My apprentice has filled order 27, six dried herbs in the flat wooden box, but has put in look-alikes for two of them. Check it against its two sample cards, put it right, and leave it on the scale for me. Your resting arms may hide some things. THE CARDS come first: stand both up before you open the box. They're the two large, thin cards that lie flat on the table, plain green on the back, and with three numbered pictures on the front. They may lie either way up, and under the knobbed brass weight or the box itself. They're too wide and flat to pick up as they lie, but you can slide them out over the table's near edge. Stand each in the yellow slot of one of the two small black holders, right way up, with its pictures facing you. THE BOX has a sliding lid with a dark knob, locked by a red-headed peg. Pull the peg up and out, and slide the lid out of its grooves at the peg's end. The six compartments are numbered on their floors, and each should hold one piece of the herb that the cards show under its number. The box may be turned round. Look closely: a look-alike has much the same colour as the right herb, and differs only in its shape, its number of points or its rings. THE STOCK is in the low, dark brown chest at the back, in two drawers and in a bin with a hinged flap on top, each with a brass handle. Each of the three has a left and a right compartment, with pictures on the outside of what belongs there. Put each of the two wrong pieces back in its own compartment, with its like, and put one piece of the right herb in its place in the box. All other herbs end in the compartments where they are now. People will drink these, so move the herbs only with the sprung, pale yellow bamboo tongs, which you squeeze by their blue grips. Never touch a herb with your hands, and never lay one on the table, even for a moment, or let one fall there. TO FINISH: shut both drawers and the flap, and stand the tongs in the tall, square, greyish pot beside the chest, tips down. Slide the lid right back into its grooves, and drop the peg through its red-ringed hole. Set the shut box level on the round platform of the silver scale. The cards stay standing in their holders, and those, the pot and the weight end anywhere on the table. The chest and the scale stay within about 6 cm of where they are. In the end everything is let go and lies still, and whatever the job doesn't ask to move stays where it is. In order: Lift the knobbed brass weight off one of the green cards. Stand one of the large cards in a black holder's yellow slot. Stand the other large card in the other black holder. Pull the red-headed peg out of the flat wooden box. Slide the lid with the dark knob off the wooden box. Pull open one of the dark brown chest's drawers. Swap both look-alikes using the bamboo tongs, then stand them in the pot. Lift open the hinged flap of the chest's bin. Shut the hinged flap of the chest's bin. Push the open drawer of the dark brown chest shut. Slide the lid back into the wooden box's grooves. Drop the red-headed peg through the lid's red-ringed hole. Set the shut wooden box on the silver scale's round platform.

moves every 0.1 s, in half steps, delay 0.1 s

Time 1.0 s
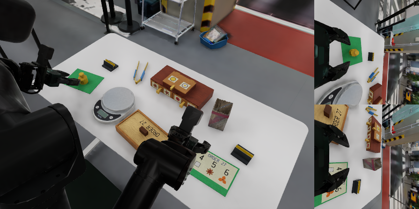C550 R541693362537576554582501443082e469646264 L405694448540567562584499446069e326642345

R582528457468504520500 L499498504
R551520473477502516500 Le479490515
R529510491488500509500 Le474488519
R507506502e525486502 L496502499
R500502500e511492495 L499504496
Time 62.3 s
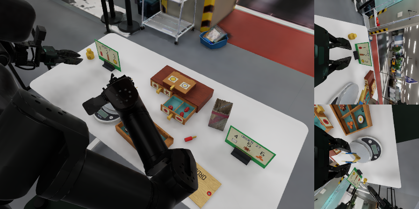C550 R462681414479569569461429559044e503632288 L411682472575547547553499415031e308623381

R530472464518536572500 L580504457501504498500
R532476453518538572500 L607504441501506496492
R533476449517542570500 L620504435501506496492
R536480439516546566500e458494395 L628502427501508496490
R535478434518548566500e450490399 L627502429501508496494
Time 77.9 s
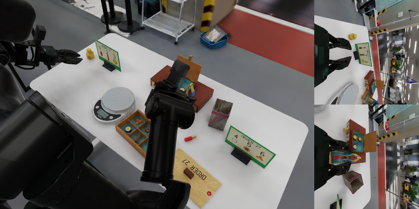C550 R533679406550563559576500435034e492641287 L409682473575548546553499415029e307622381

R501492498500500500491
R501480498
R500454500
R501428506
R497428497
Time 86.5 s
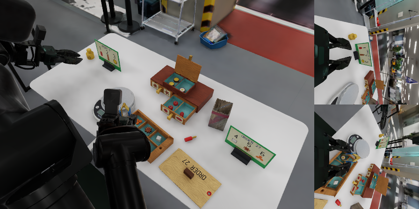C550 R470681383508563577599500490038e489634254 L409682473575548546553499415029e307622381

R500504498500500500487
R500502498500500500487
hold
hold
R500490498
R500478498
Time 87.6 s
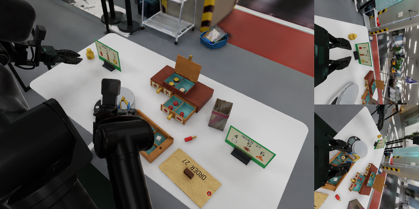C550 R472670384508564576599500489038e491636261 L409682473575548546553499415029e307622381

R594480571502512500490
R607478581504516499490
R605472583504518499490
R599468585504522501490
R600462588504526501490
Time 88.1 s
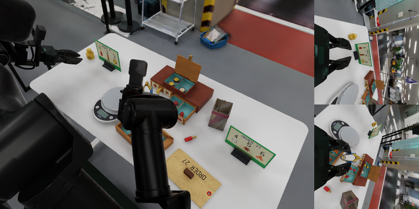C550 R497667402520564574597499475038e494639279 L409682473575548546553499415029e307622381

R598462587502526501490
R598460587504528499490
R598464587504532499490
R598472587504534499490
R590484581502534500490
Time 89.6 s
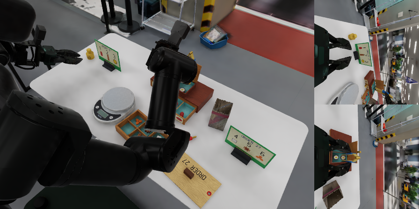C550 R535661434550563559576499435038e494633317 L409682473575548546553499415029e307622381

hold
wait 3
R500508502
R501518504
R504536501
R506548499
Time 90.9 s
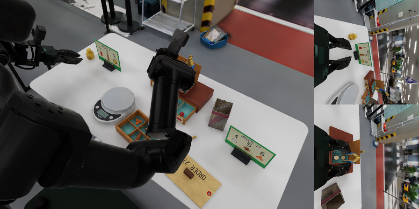C550 R535669435550563559576500435038e496633315 L409682473575548546553499415029e307622381

hold
R500504500500500500514e514492497
Re515490494
R505500497498500499496
R500500500500500500490
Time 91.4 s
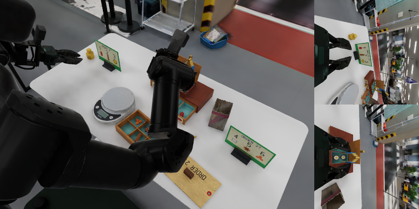C550 R535669434551563559576499435048e497632314 L409682473575548546553499415029e307622381

R500498500500500502491
hold
hold
hold
hold
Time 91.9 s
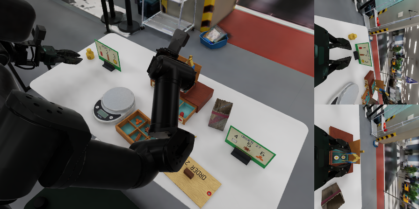C550 R535669434550563559576500435042e497632314 L409682473575548546553499415029e307622381

hold
hold
R500492500
R500482500
R499460502
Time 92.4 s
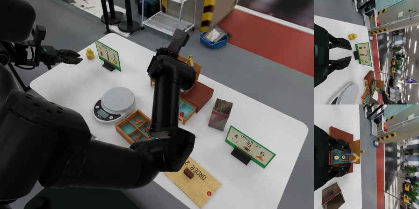C550 R535668434550564558576500435042e497631315 L409682473575548546553499415029e307622381

R499444504
R474452511504498499500
R450470514504496499500
R424494519500490502500e491504506
R416504519500488500500e491504506
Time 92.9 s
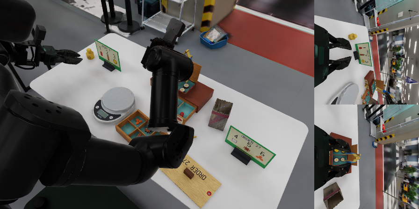C550 R526660436548564560578501437042e497631317 L409682473575548546553499415029e307622381

R441502512500492498500
R461502508
R482502502
R490500502e506496499
Re508494498
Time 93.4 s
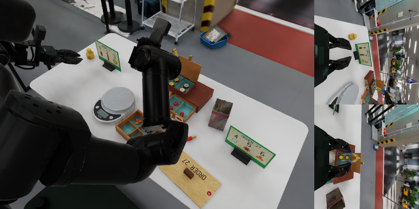C550 R518660438547563562580500440042e495631318 L409682473575548546553499415029e307622381

hold
hold
hold
R500508498500498500500
R501514496
R503524495
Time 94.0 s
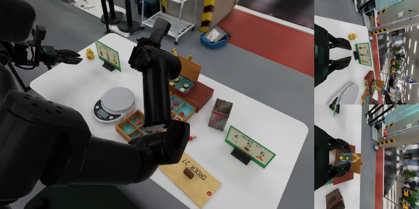C550 R518661438546563562580500440042e496631318 L409682473575548546553499415029e307622381

R503526497498500500500
R501532498e507498494
R504532499e508498492
R500526498
R500516500
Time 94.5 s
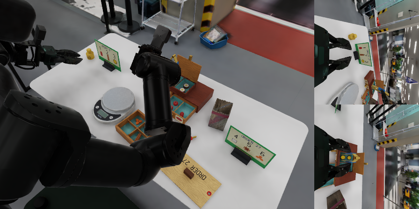C550 R518668438545564562580500441042e497631316 L409682473575548546553499415029e307622381

R502508500
R502504500
R502502500500500498483
R502502500500500498483
R500500500500500500487e510494498
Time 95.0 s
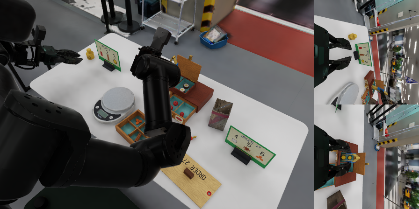C550 R518669437546564562580500441039e497631315 L409682473575548546553499415029e307622381

R500500500500500500487e510494498
R502502500500500500487
hold
hold
R500492500
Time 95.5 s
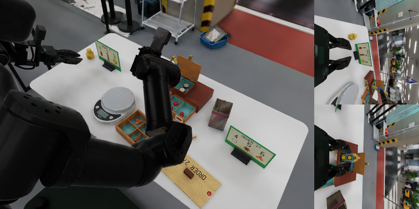C550 R518669438546564562580500440038e498630316 L409682473575548546553499415029e307622381

R500482500
R498456500
R500434502
R492444494504496499490
R481466482504492499490
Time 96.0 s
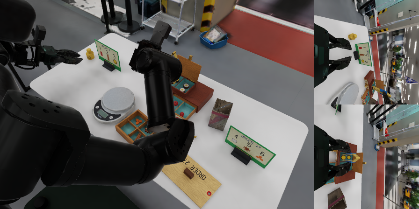C550 R517660437545564562581500441038e500630314 L409682473575548546553499415029e307622381

R457496451500486500490
R440508431500482500490
R428518419500478500490
R423518414500476502490
R421518414500476502490
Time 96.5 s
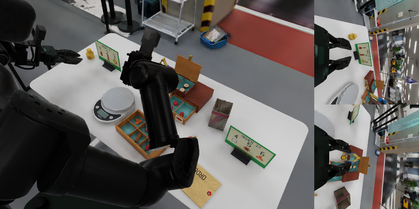C550 R503662420535564569589499455038e502632298 L409682473575548546553499415029e307622381

R421518414500476500490
R421518413500476500490
R423518412500476500490
R423520412500476500490
R423520412500476500490
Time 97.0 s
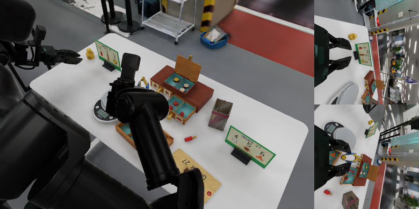C550 R486666400521564574596499473038e504631277 L409682473575548546553499415029e307622381

R426520419499478502490
R435516428499480502490
R457510451500488500490e493484454
R472506470500494500490e491494473
R487500489
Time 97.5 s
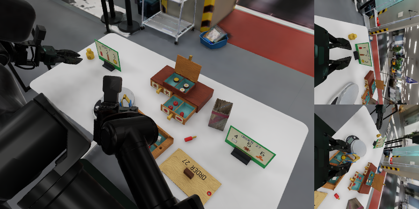C550 R471670383508564576599500489038e504624261 L409682473575548546553499415029e307622381

hold
hold
hold
hold
hold
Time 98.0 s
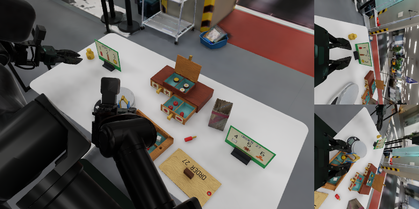C550 R470670383508564576599500489038e504624260 L409682473575548546553499415029e307622381

hold
R500508500
R500514500
R501530498
R501540498
R499546496
R497544497
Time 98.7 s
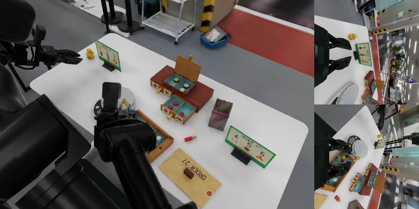C550 R471675383508563577599499490038e503625258 L409682473575548546553499415029e307622381

R498530499
R500520498
R500508500
R500506500
R498502500500500500507
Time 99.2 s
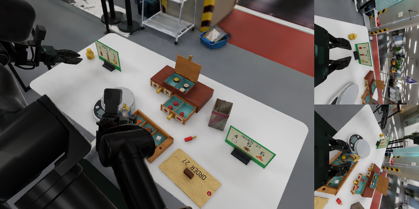C550 R471680383508564577599500490038e501626258 L409682473575548546553499415029e307622381

hold
R500500500500500500514
R500500500
R500500500500500500496
R500500500500500500491
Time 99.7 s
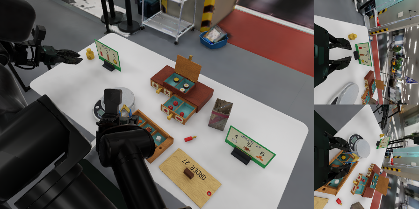C550 R471681383508564577599500490048e501626258 L409682473575548546553499415029e307622381

R500500500500500500492
hold
hold
R500490500
R500480500
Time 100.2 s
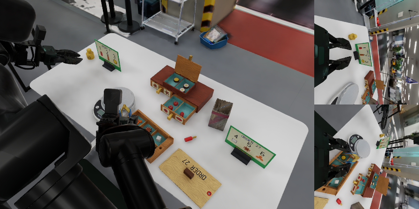C550 R470680382508564576599499490043e502625258 L409682473575548546553499415029e307622381

R500454502
R505436503
R528442512501502498500
R548462519
R587476528500506492500
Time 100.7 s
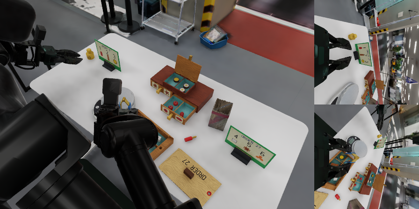C550 R474670384508564576599500489043e505623260 L409682473575548546553499415029e307622381

R618482535499510488500
R633472539500510490500
R633464539500510492500
R638452540502510491500
R631446538503510495500
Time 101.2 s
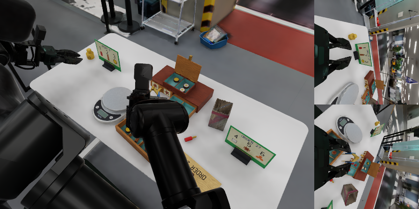C550 R504663393518564575598492483043e512617265 L409682473575548546553499415029e307622381

R632438535505512495500e520482524
R629436532505510497500e519484526
R630442525504512499500
R642448516504516499500
R640466498503518505500
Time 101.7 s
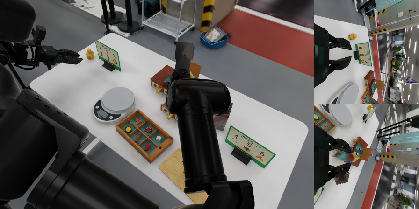C550 R536651399526562574596492473043e516612270 L409682473575548546553499415029e307622381

R642482481502522508500
R629496472500522508500
R612502470500520510500
R575502477500514506500
R546496487500508502500
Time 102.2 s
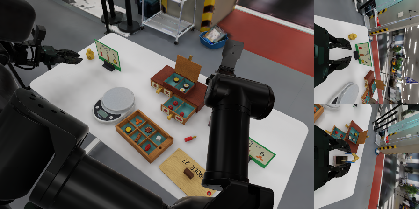C550 R564651394533564569591499458043e519608272 L409682473575548546553499415029e307622381

R519494495
R510494498
R506494499
R504494501
R504494501
R504496499
R504496499
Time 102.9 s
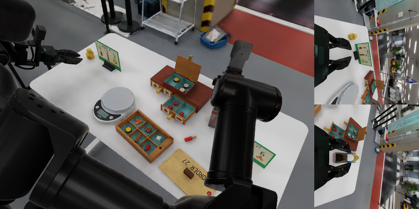C550 R566650394533564570591500457043e519608272 L409682473575548546553499415029e307622381

R504498499
hold
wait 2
R502510500
R503520497
R499552496
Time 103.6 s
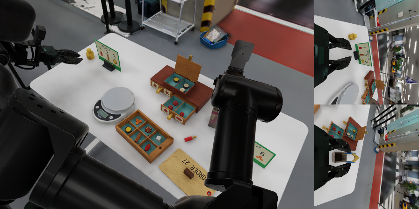C550 R567651394533563570590500457043e518609272 L409682473575548546553499415029e307622381

R497578497
R493596496
R491596498
R491590498
R491582498
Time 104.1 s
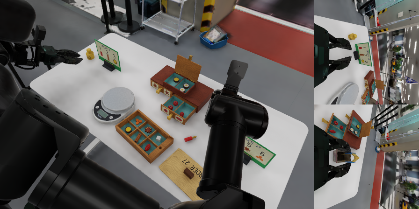C550 R568670393534563570590499457043e516614272 L409682473575548546553499415029e307622381

R493558496
R493538498
R494518501
R494510500
R494506500498500500523
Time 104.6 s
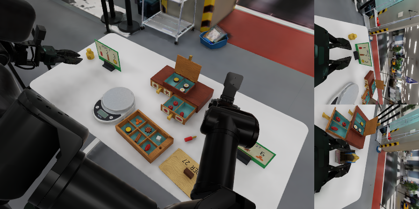C550 R568677393533564570590500457043e514617273 L409682473575548546553499415029e307622381

R496506501498500500523
R494504501500500502518
R494504501500500502507
R496504499
hold
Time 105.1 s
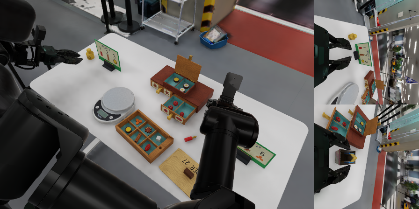C550 R567678393534564569590499457065e514617272 L409682473575548546553499415029e307622381

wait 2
R495494495
R493488489
R489466472
R484448459
R479438481503500495491
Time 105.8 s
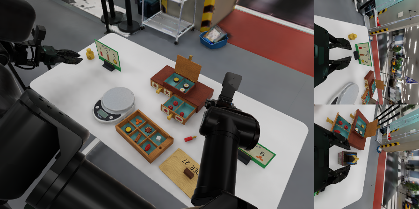C550 R564672388533564569590501457065e514615269 L409682473575548546553499415029e307622381

R473438507504502493491
R460434547510502491477
R459426574514502488481
R444446598518504491479
R437466610523506494487
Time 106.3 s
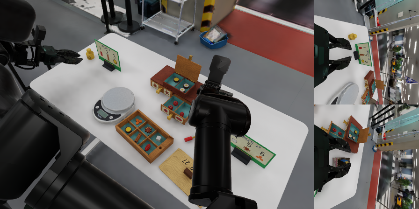C550 R555656400541554573588498453040e512618272 L409682473575548546553499415029e307622381

R431502612524506498492
R432518609524508498500
R433530605519514495500e431578589
R430528608517516494500e422572600
R437520596512518491500
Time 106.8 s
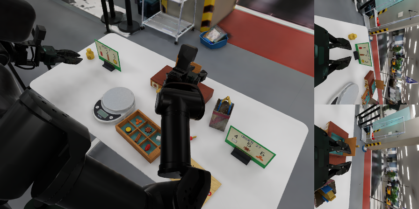C550 R540658426550538578583503445033e502633290 L409682473575548546553499415029e307622381

R450514580505520488500
R468504553502514491500
R481502531500506494500
R500498510499504496500
R501498504
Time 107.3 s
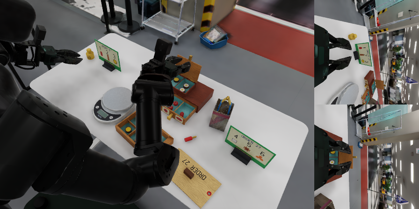C550 R531661441561532572576500435033e490640307 L409682473575548546553499415029e307622381

R504496501
R504498499
R502498500
hold
R508502508
R515506517
R529512534
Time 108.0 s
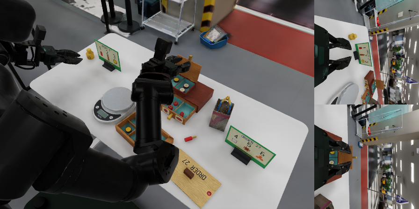C550 R532662443561532572576500435033e490639310 L409682473575548546553499415029e307622381

R541518548
R534514537
R522508523
R509502512501500498495e515484511
R503500505501500498495e517486504
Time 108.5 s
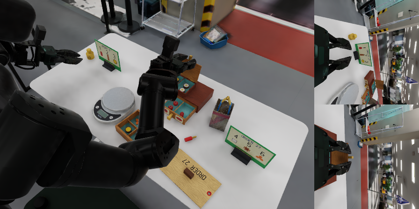C550 R538664451562531572576501435032e490636317 L409682473575548546553499415029e307622381

R502502500498498499494
R500502500500500500494
R502500500500500500494
R500502500500500500494
R500500500500500498494
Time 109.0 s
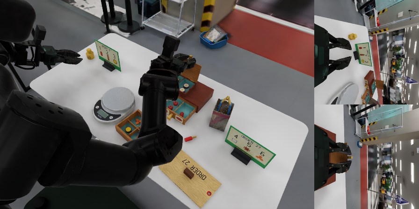C550 R539665451562531572576500435024e491635318 L409682473575548546553499415029e307622381

R500500500500500498494
R500500500500500500494
R502498500500500500494
R502498500500500500494
R502498500500500500494
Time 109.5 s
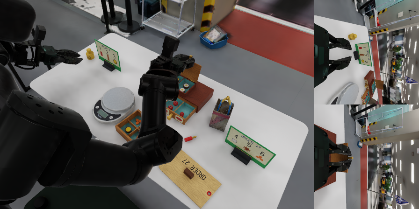C550 R538665451561531572576500435014e491635318 L409682473575548546553499415029e307622381

R502498500500500500495
R500498500500500500495
R500500500500500500495
R500500500500500500495
R500500500500500500495
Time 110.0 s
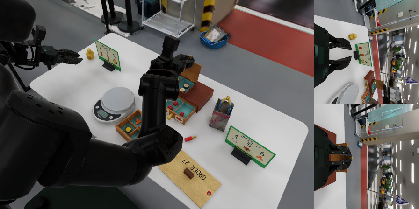C550 R538665451561531572576500435010e492635317 L409682473575548546553499415029e307622381

R494498493498500500495
R488498486497500503507
R473498467494500508500
R459500452488500511500
R454512446486500512500
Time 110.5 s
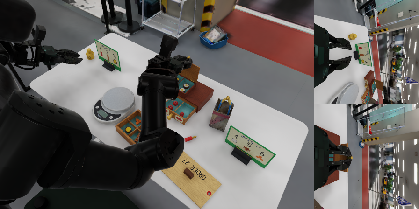C550 R533664445560538570576499435010e493636313 L409682473575548546553499415029e307622381

R453522444486500512500
R454536446485500514500
R456546447485500514500
R462560454485500514500e500508475
R465570459485500514500e497508480
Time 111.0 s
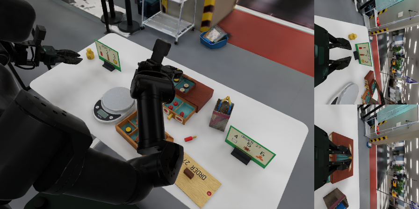C550 R523672432555552565576501435010e493638306 L409682473575548546553499415029e307622381

R473570467484498510500
R477570473486498510500
R485550483490500509500
R491540488491500506500
R494524493
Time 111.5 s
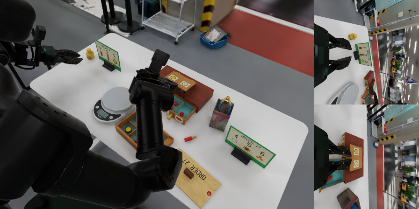C550 R519683427551561560576500436010e492639304 L409682473575548546553499415029e307622381

R497514495
R497512495498500500520
R497512495498500500520
R495510497499500502515
R498506499499500502506
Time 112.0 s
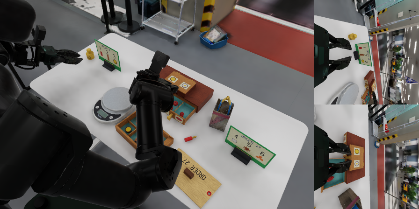C550 R519685427551562560576500435027e492640304 L409682473575548546553499415029e307622381

R498504499
hold
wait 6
R495490495
R491482490
R479472474502500500490
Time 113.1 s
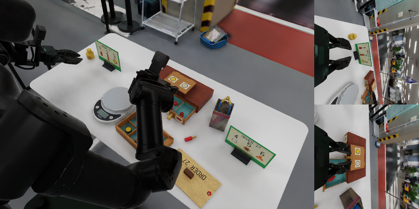C550 R518684426550563559576500435029e492640301 L409682473575548546553499415029e307622381

R471468460500500500490
R464492429499498502473
R464512406499496504477
R469542384497498505487
R472548379497500503500
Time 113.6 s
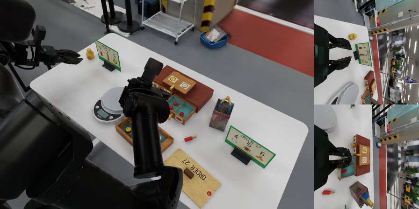C550 R510683406548565559577501436000e492641287 L409682473575548546553499415029e307622381

R483566399494500501500
R494576427494500501500
R499558455
R499540471e482504478
R500514490e487506491
